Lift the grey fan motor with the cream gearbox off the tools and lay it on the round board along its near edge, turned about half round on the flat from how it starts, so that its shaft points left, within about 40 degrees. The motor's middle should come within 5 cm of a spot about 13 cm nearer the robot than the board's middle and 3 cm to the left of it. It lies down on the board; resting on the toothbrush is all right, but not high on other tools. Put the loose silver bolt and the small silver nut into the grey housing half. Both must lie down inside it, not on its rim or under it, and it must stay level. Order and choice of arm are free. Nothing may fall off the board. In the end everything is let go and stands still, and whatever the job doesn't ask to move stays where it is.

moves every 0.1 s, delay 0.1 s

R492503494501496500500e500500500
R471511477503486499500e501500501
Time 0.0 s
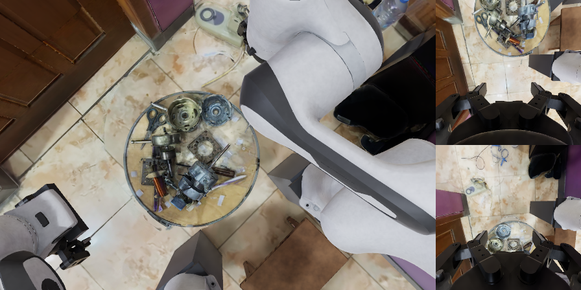C587 R522666299504600500565497424085e596580209 L428666221502600499563498422085e499580129

R444523449506471498500e502500502
R423540414509456497500e504500503
R441537426507464498500e503500503
R447548408508458497500e505501503
R459554397508452497500e507501503
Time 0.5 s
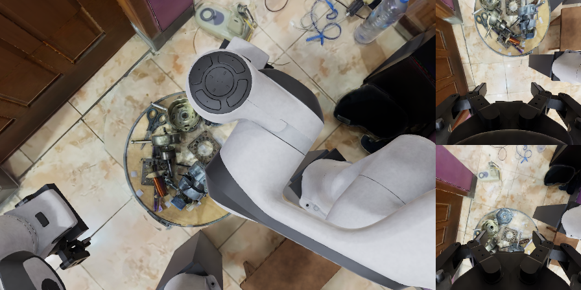C587 R502673278504599512588502453085e598580209 L428666221502600499563498422085e499580129

R468562382509444497500e509502503
R483549411506459497500e507501503
R497547419506461498500e509502503
R505540436505466498500e508502504
R506533450503472498500e505501503
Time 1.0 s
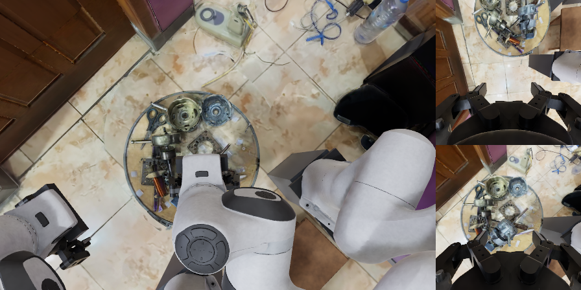C587 R491690242496596526600502510085e602582209 L428666221502600499563498422085e499580129

R507524469501482498500e501499503
R505515485499491498500
R502510496498496499500
R501508499497498499500
R502508499497498499500
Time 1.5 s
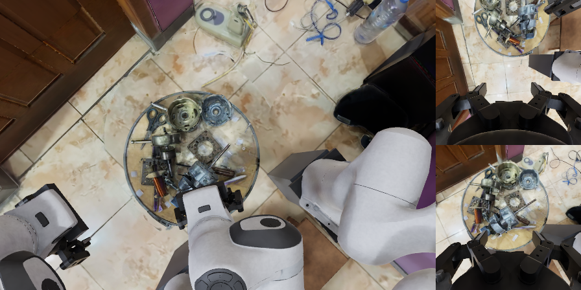C587 R492695232491595529596501528085e604583209 L428666221502600499563498422085e499580129

R503508499497499498500
R503507500
R501505500
R500503500
hold
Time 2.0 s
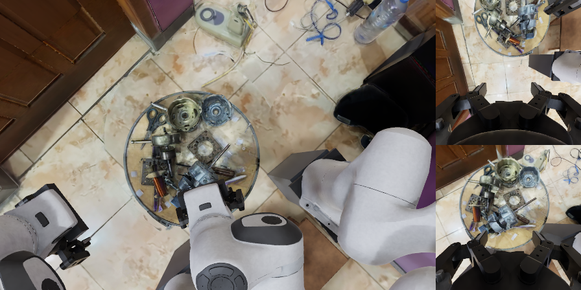C587 R493697232492596527596500529085e604582210 L428666221502600499563498422085e499580129

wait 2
R499498500
R499498499
R499499499
R499499499
R499499499
R499499499
R499499499
R498506502499500500460
R497514505498500499460
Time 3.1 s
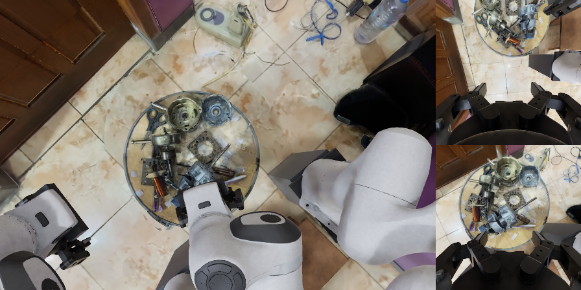C587 R493697232492596527596500529084e602581210 L428666221502600499563498422085e499580129

R496522508496501499460
R497528510495501498474
R499530510495501498489
R501524507497501498500
R502520505498500498500
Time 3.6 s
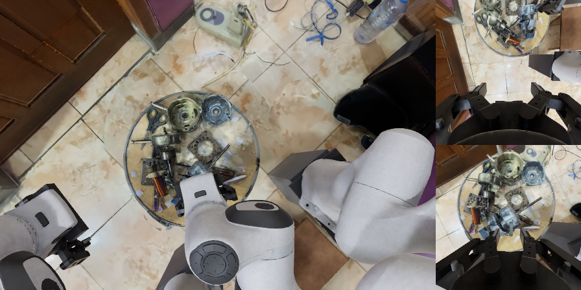C587 R491703234492597522596501528040e594578212 L428666221502600499563498422085e499580129

R502516504
R501514504500499499500
R501513505
R502512505
R502513505
